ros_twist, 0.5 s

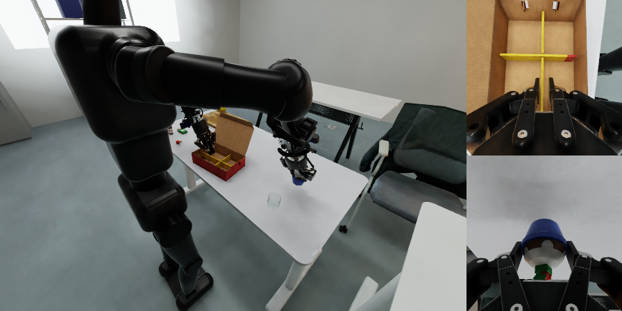R 468 -346 91, 48 -1 -87, 0 100 -2, 60. L 317 59 70, 8 -48 -87, -98 -18 1, 16. Camera -128 -590 602, 55 60 -58, 74 -67 1

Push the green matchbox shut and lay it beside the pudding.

right_twist: {linear: {x: -0.038, y: 0.118, z: 0.042}, angular: {x: 0.00, y: 0.01, z: 0.42}}
right_gripper: {position: 0.019}
left_twist: {linear: {x: 0.027, y: 0.057, z: 0.044}, angular: {x: 0.11, y: 0.09, z: 0.44}}
left_gripper: {position: 0.038}
